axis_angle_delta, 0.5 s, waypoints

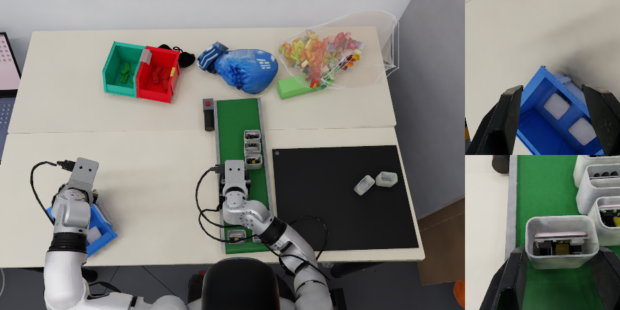R 377 11 61, 81 1 -59, 1 -100 0, 46. L 300 387 141, 49 25 -84, -18 -91 -38, 50. Camera 30 8 1008, 39 1 -92, 0 -100 -1

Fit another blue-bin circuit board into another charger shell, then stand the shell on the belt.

right position: -0.3 0.3 -0.9; rotation: -0.45 -0.40 0.80 1.0; gripper: 3.2
left position: -4.6 3.6 -4.9; rotation: -0.44 0.02 0.90 51.2; gripper: 5.0
